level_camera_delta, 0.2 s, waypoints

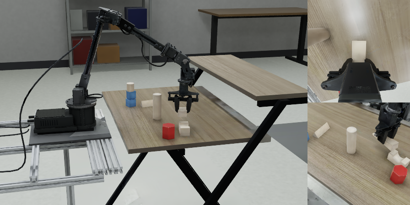R 97 432 1294, -1 100 0, 100 1 -10, 28. Camera 494, 0 30 95, 100 0 0

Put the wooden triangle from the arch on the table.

R502493541500501497472
